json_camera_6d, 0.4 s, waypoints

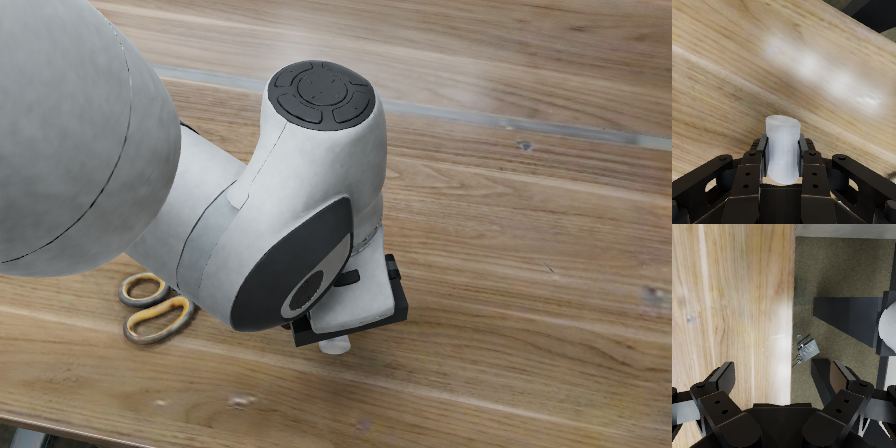R 284 108 509, 2 55 84, -19 82 -54, 85. L -7 93 806, 0 54 84, -97 22 -14, 23. Camera 794, 0 -53 -85
{"right": {"position": [0.284, 0.108, 0.509], "rotation": [0.982, 0.148, -0.116, -0.188, 0.822, -0.538], "gripper": 0.085}, "left": {"position": [-0.007, 0.093, 0.806], "rotation": [0.260, 0.814, -0.520, -0.966, 0.221, -0.136], "gripper": 0.023}}

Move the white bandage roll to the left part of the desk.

{"right": {"position": [0.284, 0.108, 0.509], "rotation": [0.982, 0.148, -0.116, -0.188, 0.822, -0.538], "gripper": 0.085}, "left": {"position": [-0.130, -0.021, 0.823], "rotation": [0.248, 0.818, -0.520, -0.969, 0.213, -0.127], "gripper": 0.000}}
